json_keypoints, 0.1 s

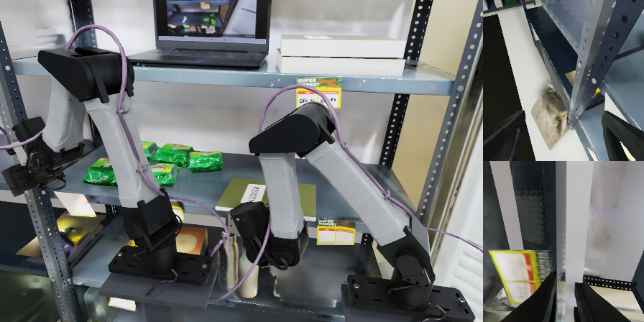R 248 43 18, 99 1 -15, 15 3 99, 14. L 178 669 91, 35 76 -54, 91 -42 0, 70. Camera -458 0 498, 90 14 -42, 16 -99 2
{"right": {"points": [129.7, 42.4, 36.1, 245.7, 42.8, 1.3, 250.8, 43.9, 34.4]}, "left": {"points": [135.9, 577.8, 156.2, 219.0, 650.4, 91.1, 137.9, 688.4, 91.5]}}

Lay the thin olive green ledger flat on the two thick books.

{"right": {"points": [130.8, 47.6, 50.5, 248.1, 49.2, 23.4, 251.0, 49.3, 43.2]}, "left": {"points": [136.0, 577.9, 156.4, 219.0, 650.5, 91.3, 137.9, 688.5, 91.7]}}
